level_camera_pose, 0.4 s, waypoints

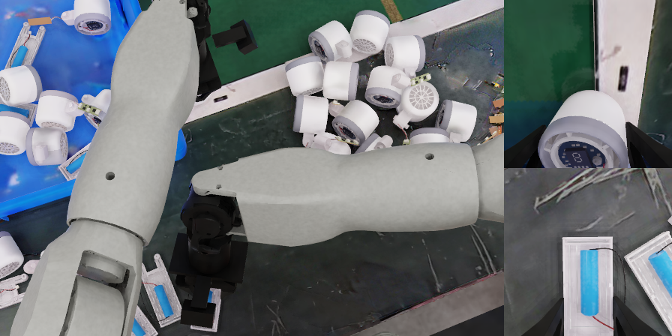R -64 995 141, -6 92 -40, -99 0 14, 39. L -96 972 476, 0 100 0, 33 0 -95, 64. Camera 1010, 0 95 32, 100 0 0
R484749285494592460401500514039 L476743369500600500533500405064

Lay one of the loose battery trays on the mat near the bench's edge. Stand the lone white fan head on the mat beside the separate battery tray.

R488745285495592460401500511000 L477742370501600500533500405024
